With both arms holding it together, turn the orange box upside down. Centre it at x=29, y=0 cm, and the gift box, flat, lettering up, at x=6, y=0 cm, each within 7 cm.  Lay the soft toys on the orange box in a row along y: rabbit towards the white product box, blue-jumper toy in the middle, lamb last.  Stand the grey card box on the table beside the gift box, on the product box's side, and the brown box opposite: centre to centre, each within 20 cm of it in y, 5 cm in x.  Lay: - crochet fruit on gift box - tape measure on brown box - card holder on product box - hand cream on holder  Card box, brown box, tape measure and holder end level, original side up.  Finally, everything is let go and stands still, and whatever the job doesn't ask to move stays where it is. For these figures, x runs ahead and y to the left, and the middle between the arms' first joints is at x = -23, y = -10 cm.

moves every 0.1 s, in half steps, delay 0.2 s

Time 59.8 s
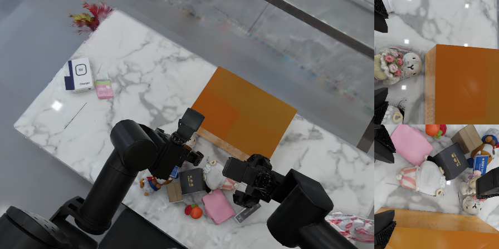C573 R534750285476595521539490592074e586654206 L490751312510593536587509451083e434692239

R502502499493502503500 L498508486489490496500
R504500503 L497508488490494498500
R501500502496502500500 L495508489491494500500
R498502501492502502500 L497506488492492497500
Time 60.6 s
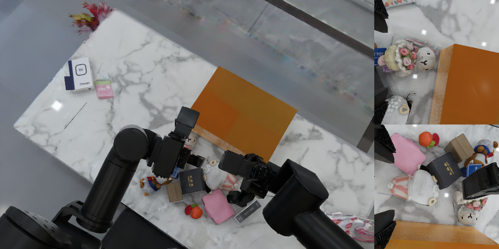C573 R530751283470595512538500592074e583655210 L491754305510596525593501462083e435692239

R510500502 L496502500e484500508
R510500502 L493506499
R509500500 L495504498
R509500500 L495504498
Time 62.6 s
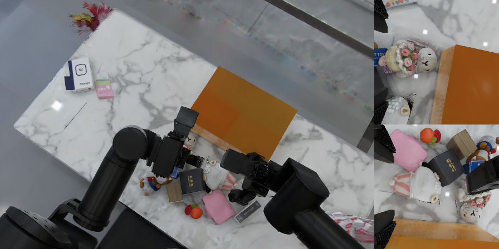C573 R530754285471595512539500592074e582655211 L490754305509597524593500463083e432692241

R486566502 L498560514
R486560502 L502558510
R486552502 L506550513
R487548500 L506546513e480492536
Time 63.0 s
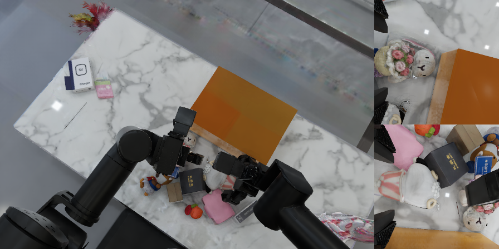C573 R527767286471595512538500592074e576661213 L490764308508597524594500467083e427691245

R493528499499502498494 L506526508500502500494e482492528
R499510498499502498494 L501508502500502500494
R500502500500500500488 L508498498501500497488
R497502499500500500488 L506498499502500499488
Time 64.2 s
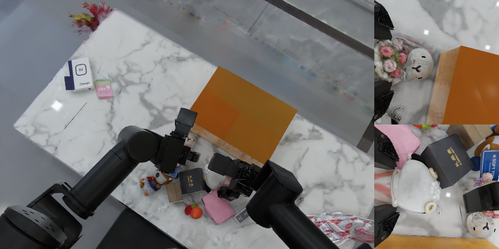C573 R525774286472595512539500592053e571665215 L490771310508597524594501467060e424690250

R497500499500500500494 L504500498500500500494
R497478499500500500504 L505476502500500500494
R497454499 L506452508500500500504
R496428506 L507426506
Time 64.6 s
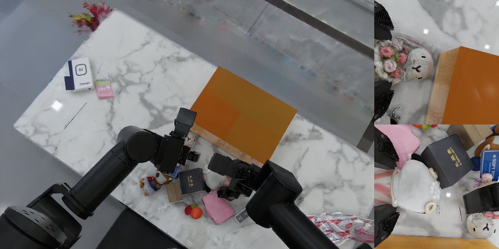C573 R525773286472595512539500592053e571664215 L490770310508597524594500467059e424690250

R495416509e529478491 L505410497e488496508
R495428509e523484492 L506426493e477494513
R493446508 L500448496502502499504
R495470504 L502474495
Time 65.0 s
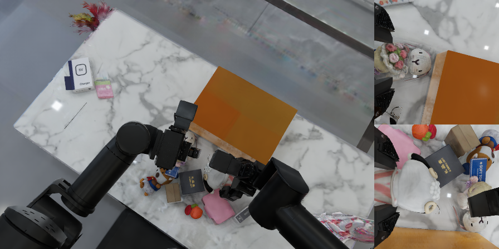C573 R525761285472595511539501592053e576660213 L490756310508597524595500468055e424690250

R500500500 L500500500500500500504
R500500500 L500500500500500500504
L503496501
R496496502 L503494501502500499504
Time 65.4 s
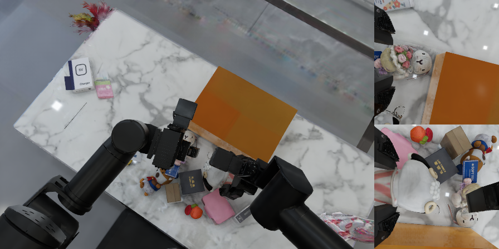C573 R525756286472595512539500592053e578659213 L490752310508597525594500467049e422689251

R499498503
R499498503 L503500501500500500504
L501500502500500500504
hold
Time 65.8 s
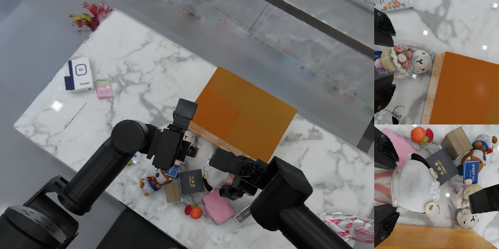C573 R525756285472595512539500592053e578659213 L490751310508596525594500467044e422689251

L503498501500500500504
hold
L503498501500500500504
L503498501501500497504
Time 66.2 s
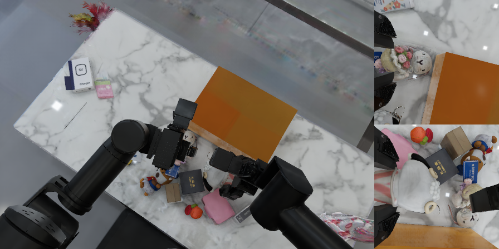C573 R525756286472595512539500592053e578659213 L490751310508597525594501467038e422689251

L504498500
L501500502500500500504
hold
L503498501500500500504
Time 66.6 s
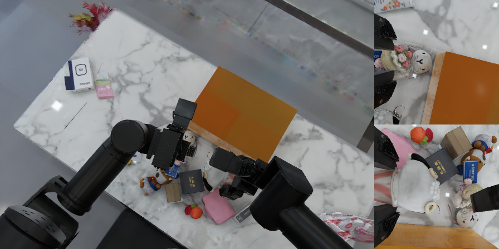C573 R525756286472595512539500592053e578659213 L490751310509597525594500467032e422689251

L503498501500500500504
L503498501
L504498500502500499504
L504498500
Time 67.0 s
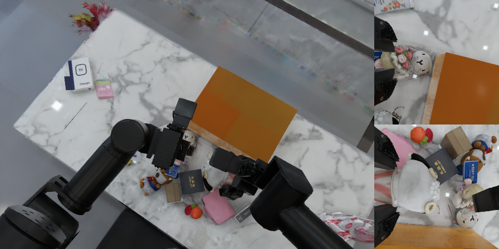C573 R525756286472595512539500592053e578659213 L489751310508597525594500467026e422689251

L504498498500500500504
L504500498499500498504
L506500499
L504498500500500500504
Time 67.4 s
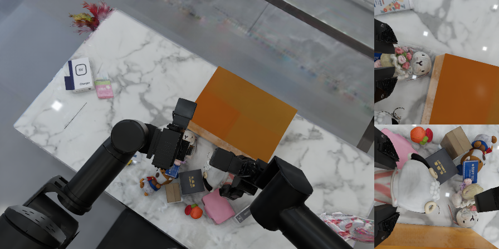C573 R525756286472595512539500592053e578659213 L489751310508596525594501467020e422689251

hold
L504498500500500500504
L505500497499502498504
L505500497
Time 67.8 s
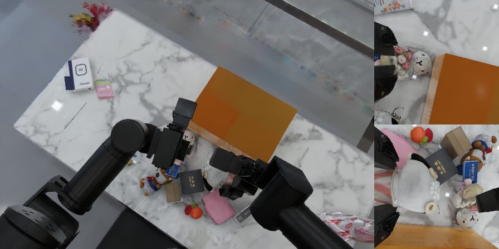C573 R525756286472595512539500592053e578659213 L489751310508597525594501467014e422689251

L504498500500500500504
hold
L506498499501500497504
L505500497501500497504
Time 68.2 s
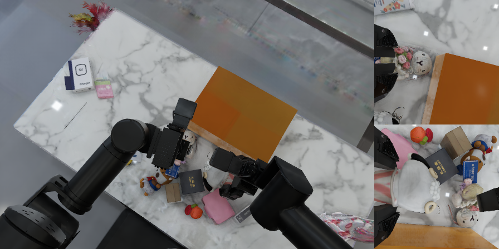C573 R525756286472595512539500592053e578659213 L489751310508597525594501467009e422689251

hold
L503500501500500500504
L504498500
L504498500500500500504
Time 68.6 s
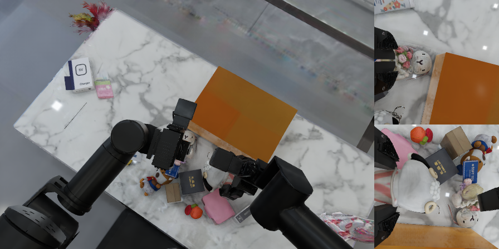C573 R525756286472595512539500592053e578659213 L490751310508596525594500467003e422689251

L504498500500500500504
L506498499
L506498499
L505498497
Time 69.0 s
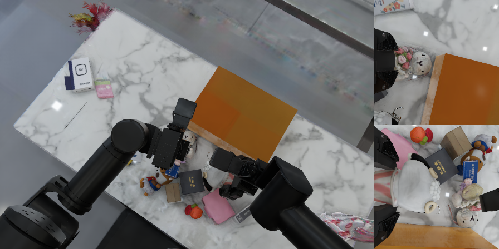C573 R525756286472595512539500592053e578659213 L489751310508597525594501467000e422689251

L501504493499506498540
L498506490499510498540
L493508490500510500540e465490514
L496506491502508499540e467490515
L495506489500508500540
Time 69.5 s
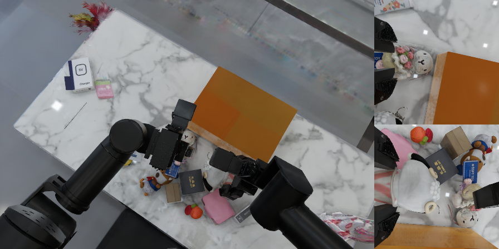C573 R525756286472595512539500592053e578659213 L489752309509597524593500464031e421689251

L497506488500508500535
L498506490500508500522
L497504493500506500511
Le489496505
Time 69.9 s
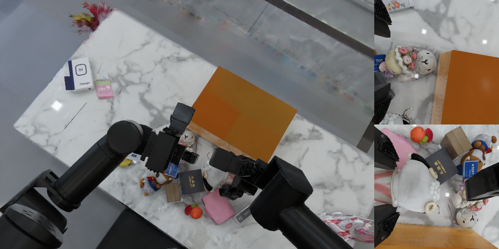C573 R525756286472595512539500592053e578659213 L487753307511597524591500459075e416687253

hold
L505500497
L508500498
L506498499
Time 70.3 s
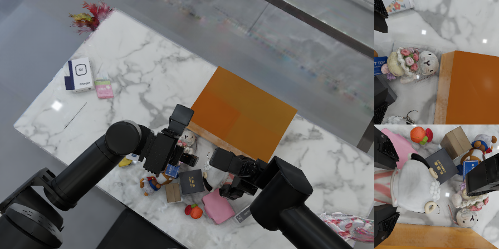C573 R525756286472595512539500592053e578659213 L486754307511597524590500457083e414687254

L504498500
L504498500
L504498500
L504500500
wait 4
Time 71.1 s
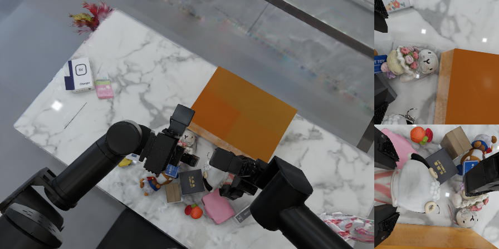C573 R525756286472595512539500592053e578659213 L487754307511597523590500457083e415687254

L503526505
L505552511
L502560513
L502556514
L504552514
L504548514
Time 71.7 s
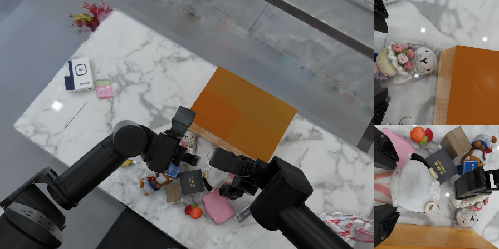C573 R525756286472595512539500592053e578659213 L489763309512597523590499457083e416687255

L502528508500500500494
L499508503500500500494
L498500501501500502494
L498500501501500502488
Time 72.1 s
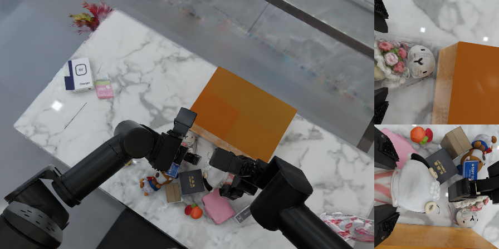C573 R525756286472595512539500592053e578659213 L489771311512597523590499457081e417687257

L498500501500500500488
L497500499500500500488
L496500500500500500488
L496502500501500502488
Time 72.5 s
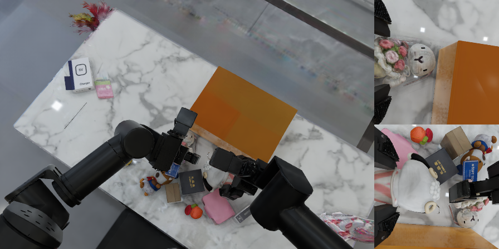C573 R525756286472595512539500592053e578659213 L490771311512596523590499457071e417687257

L494502501501500502488
L494502501501498502488
L494504501499498503488
L494504501499500503488
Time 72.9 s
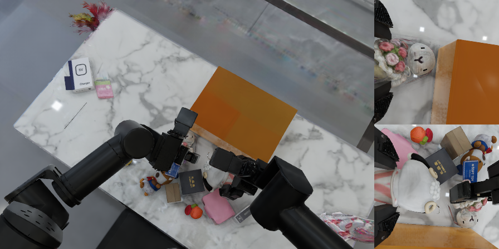C573 R525756286472595512539500592053e578659213 L490770311512596524590499457063e417687257

L494504501500500500488
L494502501500500500488
L493502499501500502488
L495504498499500503488
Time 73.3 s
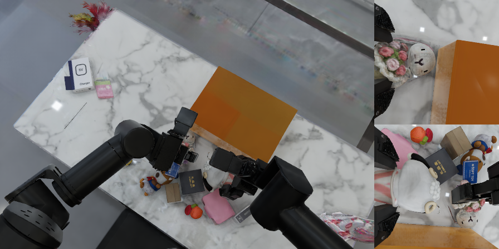C573 R525756286472595512539500592053e578659213 L490771311512596524590499457053e418687258

L495504498499500503488
L496504497498498501488
L496504497500498500488
L496504495500500500494
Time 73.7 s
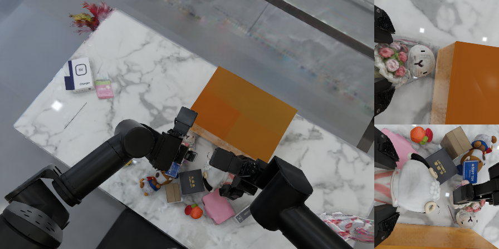C573 R525756286472595512539500592053e578659213 L490770311512596524590500457050e418687258

L496504495498500501494
L497484495498500501494
L497464495498500501504
L501434497
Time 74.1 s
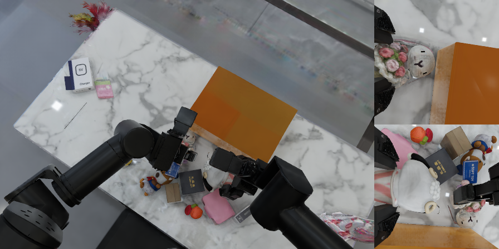C573 R525756286472595512539500592053e578659213 L489770311511596524590500457049e417687257

L500414500
L500424500
L500440500
L501468497
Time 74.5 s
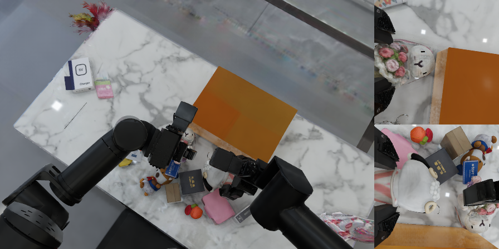C573 R525756286472595512539500592053e578659213 L489757310511597523590500457049e417687257

L503490501
hold
hold
R504486505503510501500
